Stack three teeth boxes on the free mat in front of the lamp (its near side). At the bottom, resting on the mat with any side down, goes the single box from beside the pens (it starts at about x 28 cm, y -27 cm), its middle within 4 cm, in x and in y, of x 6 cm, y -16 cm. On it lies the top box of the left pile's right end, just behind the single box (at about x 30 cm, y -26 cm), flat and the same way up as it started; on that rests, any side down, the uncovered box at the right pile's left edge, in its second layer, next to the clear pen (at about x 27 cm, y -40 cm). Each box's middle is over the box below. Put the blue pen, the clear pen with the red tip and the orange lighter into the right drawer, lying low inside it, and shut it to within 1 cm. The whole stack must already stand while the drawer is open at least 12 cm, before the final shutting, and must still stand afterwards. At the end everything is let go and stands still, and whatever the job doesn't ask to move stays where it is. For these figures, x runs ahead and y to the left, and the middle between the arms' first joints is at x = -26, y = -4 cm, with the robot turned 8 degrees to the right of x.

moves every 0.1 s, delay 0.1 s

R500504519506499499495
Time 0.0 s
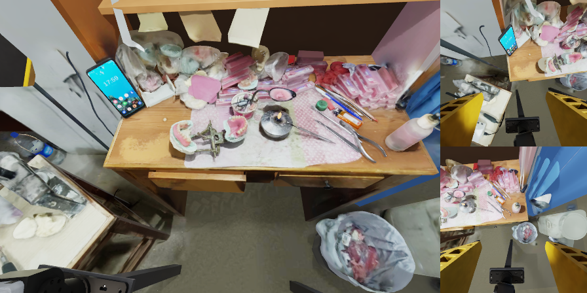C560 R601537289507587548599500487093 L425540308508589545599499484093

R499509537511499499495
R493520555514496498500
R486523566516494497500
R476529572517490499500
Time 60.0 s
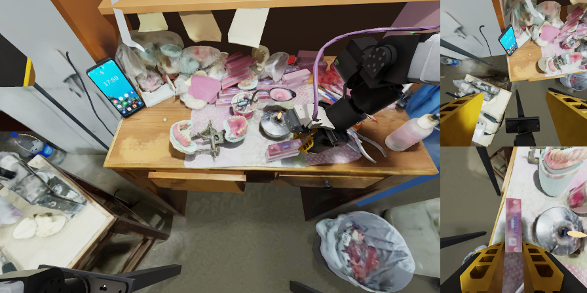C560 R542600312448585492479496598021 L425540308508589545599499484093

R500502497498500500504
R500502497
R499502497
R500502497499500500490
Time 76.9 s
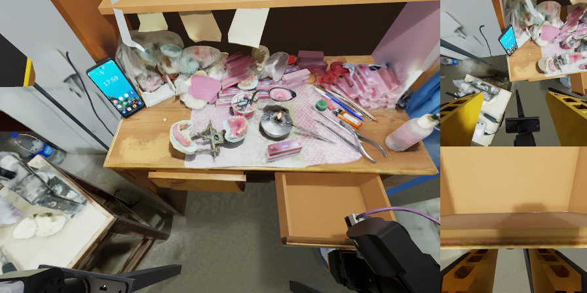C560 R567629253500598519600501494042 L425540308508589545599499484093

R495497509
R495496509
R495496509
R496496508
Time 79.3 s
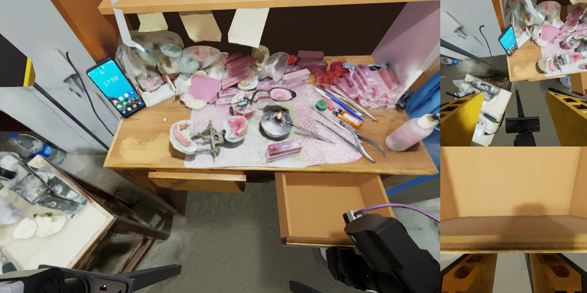C560 R566628255500598520600501494042 L425540308508589545599499484093

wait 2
R507489486495499497500
R514478472490498495500
R510460482493489497500
R508452491494480498500
R508454518497473499500
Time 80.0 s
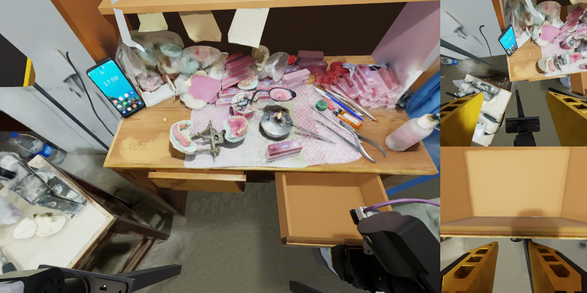C560 R564615258496597526600504501042 L425540308508589545599499484093

R510461541499470499500
R508467560503471499500
R503471572506473501500
R496477576507476503500
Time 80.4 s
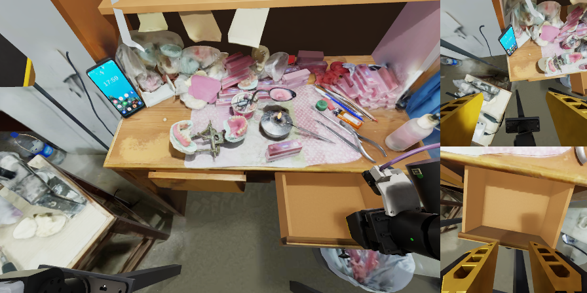C560 R569603276492596526598502519042 L425540308508589545599499484093

R492479580508478503500
R490487572503478503500
R490493563499479503500
R492494561498480504500
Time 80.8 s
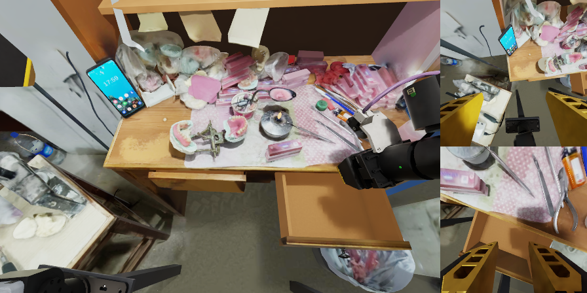C560 R567596303486594530593502537042 L425540308508589545599499484093

R492495559497480504500
R492495559497479504500
R491496558496479504500
R498502560498481504476
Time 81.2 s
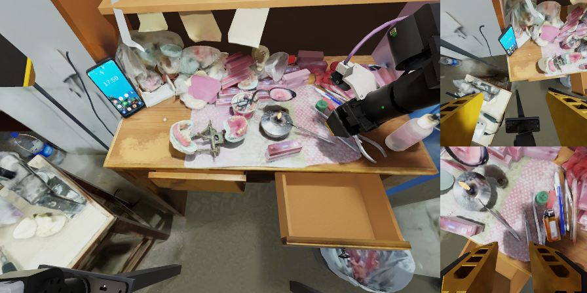C560 R564591329479592532585501553042 L425540308508589545599499484093

R506507562499482504476
R518517556500487503487
R525524550500491503500
R520530533497494503500
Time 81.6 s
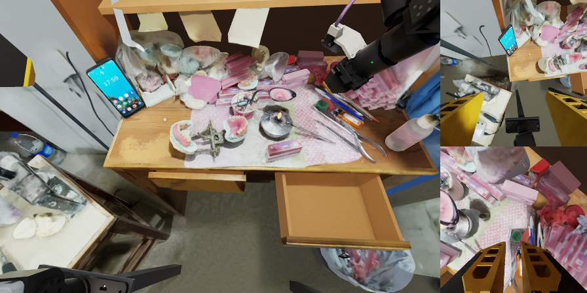C560 R569590355474589537578496562018 L425540308508589545599499484093

R512533524496496503500
R497535512494495503500
R486535507494495503500
R488529501494496502500
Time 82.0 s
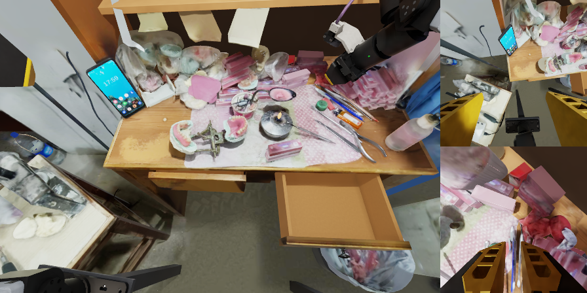C560 R572596364474589539577495563018 L425540308508589545599499484093

R494523498494498501500
R494517495495498501500
R494515494495498501500
R494516493494498501500
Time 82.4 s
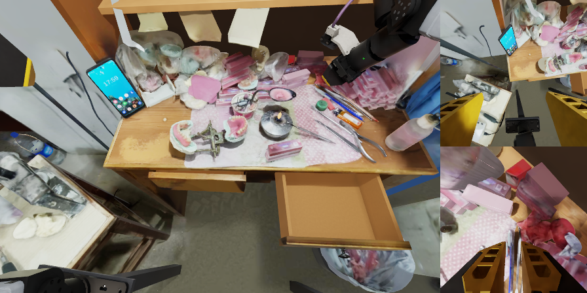C560 R573598366474589538577495563018 L425540308508589545599499484093

R494517493494498501500
R494517493495498501500
R494519492494498501500
R494519491494498501500
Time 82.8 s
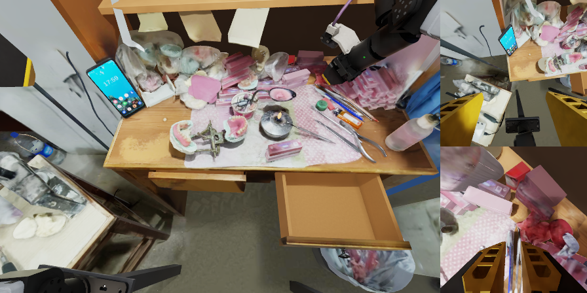C560 R572597366474588539577495563018 L425540308508589545599499484093

R494519491494498501500
R494519491494498501500
R494519491494498501500
R494519491494498501500
R494519491494498501500
R495518492494499501500
R497515493495499501500
R499508495497499501500
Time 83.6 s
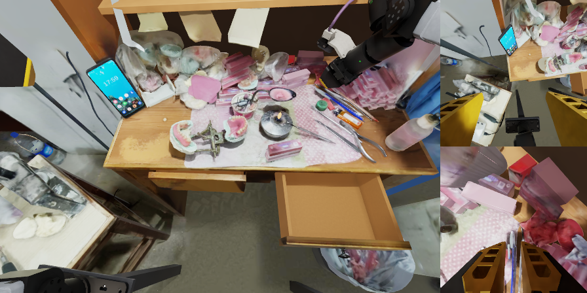C560 R571601365474590535577497564018 L425540308508589545599499484093

R499502497
R499500498
R499500498
R499500498
R500500498
R500500498
R500500498
R499500498
R499500498
R500500498
R499500498
R500508498498500501500
R501516499497500500500
R501520499496500500500
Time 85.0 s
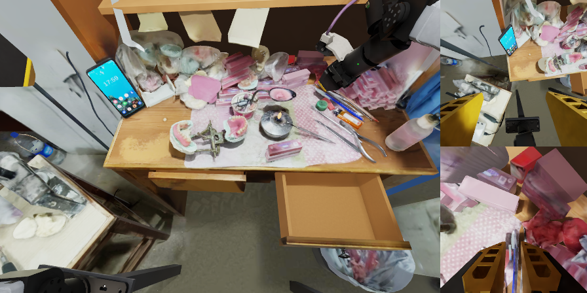C560 R571603364474590534576498565018 L425540308508589545599499484093

R501522499496500500500
R501515501
R501508503499500500500
R501503504
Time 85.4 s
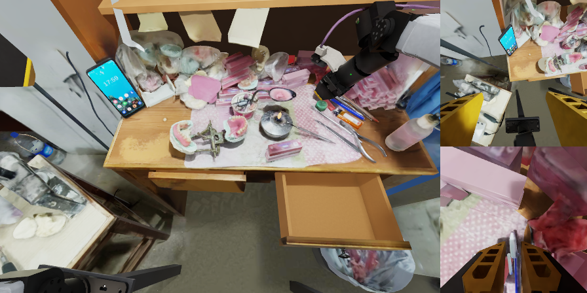C560 R571610363473592529576502565018 L425540308508589545599499484093

R501503504
R501502503
R501500503
R501500503
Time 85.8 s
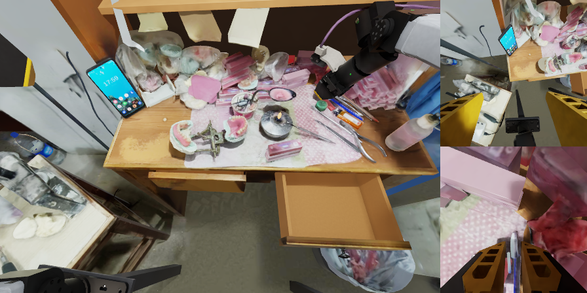C560 R571610363473592529576501565018 L425540308508589545599499484093

R501500503
R501500502
R501500502
R501500502
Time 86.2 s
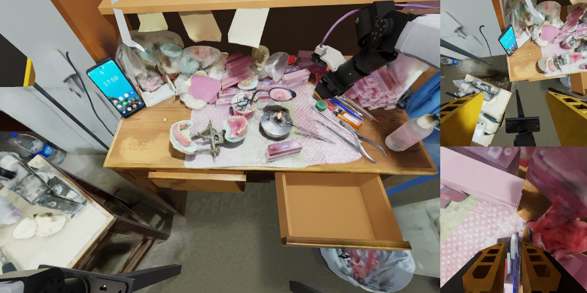C560 R571610364473592530576501565018 L425540308508589545599499484093

R501500502
R501500502
R501500502
R501500502
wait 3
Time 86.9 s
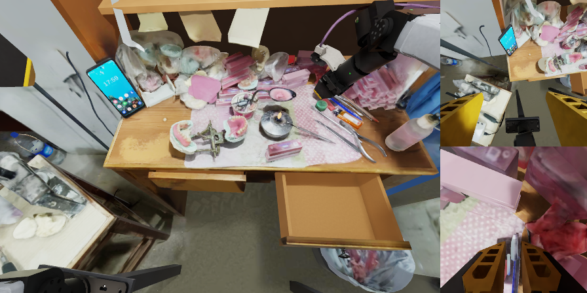C560 R571610364473592530576501565018 L425540308508589545599499484093

hold
R501500499500500500483
R500500498500500500483
R500501498499500500487
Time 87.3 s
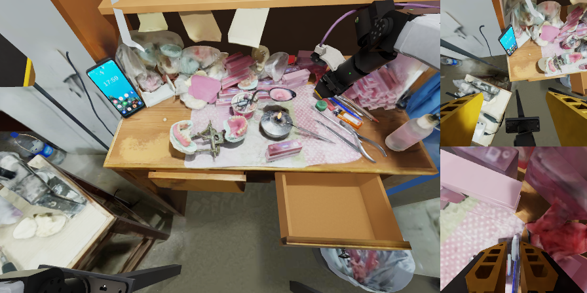C560 R571610364473592530576501565014 L425540308508589545599499484093

R501501497499500500487
R501479500503500500487
R501458503507500500490
R500459492504500500490
R499461482500500500490
R499455483
R499449489504500500490
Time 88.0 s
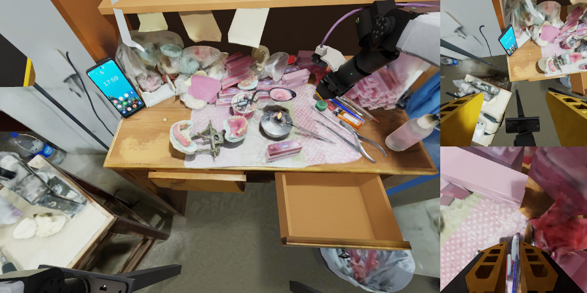C560 R571609361473593526576504565014 L425540308508589545599499484093

R499462500506500500490
R499475507506500500490
R499480507506500500490
R499479507506500500490
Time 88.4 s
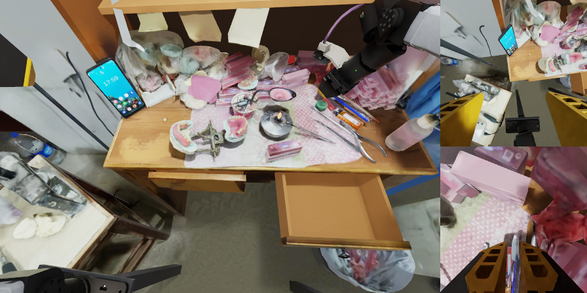C560 R571606361473592527576503565014 L425540308508589545599499484093

R499482505505500500490
R499482504505500500490
R499482504505500500490
R499482504504500500490
R499482504505500500490
R499482504505500500490
R499482504504500500490
R499482504504500500490
R499482504504500500490
R499483504504500500490
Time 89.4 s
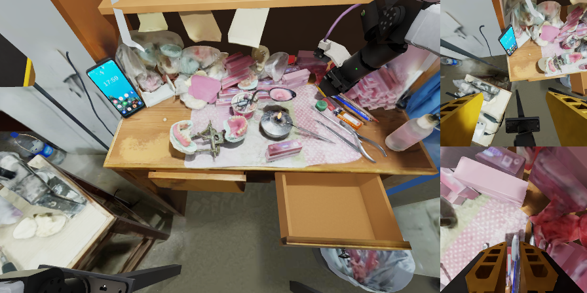C560 R571605361473592528576502565014 L425540308508589545599499484093

R499484504504500500490
R499484504504500500490
R499485503504500500490
R499485503504500500490
R499485503504500500490
R499485502503500500490
R499485502503500500490
R499485502503500500490
R499485503504500500490
R499485503504500500490
R499485502504500500490
R499486502503500500490
R495471495507496500490
R491456487510492501490
R488448469511488501490
